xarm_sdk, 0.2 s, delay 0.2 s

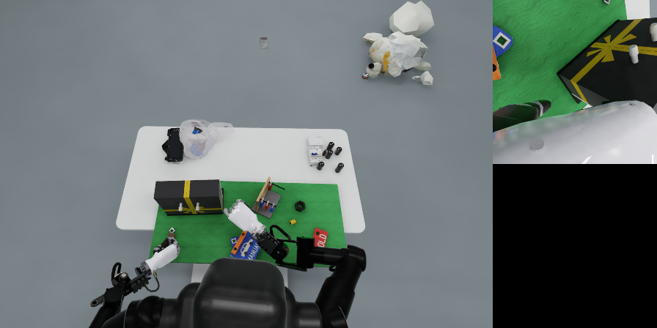R 371 41 216, 25 54 -81, 36 72 59, 58, tips -57 103 188, -61 181 203, -63 120 151, -83 124 141, -103 129 132. L 272 324 66, 63 19 -76, 18 -98 -11, 39, tips 36 109 188, 38 184 198, 43 126 147, 64 131 139, 85 135 132. Camera 34 -18 1286, 47 1 -88, 4 -100 1
right.set_servo_cartesian([370.6, 40.5, 216.5, 143.8, -1.0, 154.0])
right.set_gripper_position(537)
right.move_thumb(-56.7, 103.2, 188.4)
right.move_index(-60.8, 180.8, 203.1)
right.move_middle(-63.1, 119.7, 150.6)
right.move_ring(-83.2, 124.5, 140.8)
right.move_little(-103.4, 129.3, 131.8)
left.set_servo_cartesian([272.1, 323.6, 65.8, -172.1, -40.3, 5.0])
left.set_gripper_position(365)
left.move_thumb(35.5, 109.4, 187.9)
left.move_index(38.1, 183.6, 198.2)
left.move_middle(43.0, 126.4, 146.6)
left.move_ring(64.4, 131.3, 139.4)
left.move_little(85.4, 134.8, 132.2)

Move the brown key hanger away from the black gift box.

right.set_servo_cartesian([370.5, 39.1, 216.6, 143.5, -0.8, 153.7])
right.set_gripper_position(599)
right.move_thumb(-56.7, 103.5, 188.3)
right.move_index(-60.9, 180.5, 203.2)
left.set_servo_cartesian([271.3, 322.3, 65.0, -172.3, -40.2, 5.2])
left.set_gripper_position(412)
left.move_thumb(35.5, 109.6, 187.9)
left.move_index(38.1, 183.5, 198.2)
left.move_middle(42.9, 126.4, 146.4)
